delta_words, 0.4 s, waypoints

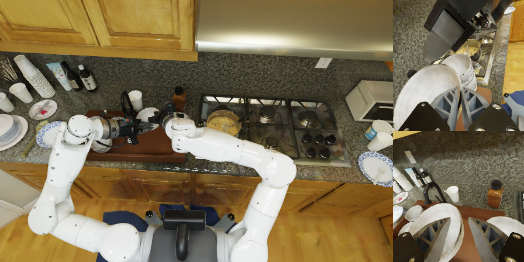R -144 745 607, -38 52 76, 92 23 31, 25. L -183 786 557, 71 53 45, 34 30 -89, 5. Camera 1113, 2 83 56, 100 -2 0

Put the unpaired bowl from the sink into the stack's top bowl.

R left 10 down 13 away 10 tipaway 1 tipright 1 open 1 L right 1 up 6 away 2 cw 1 close 5
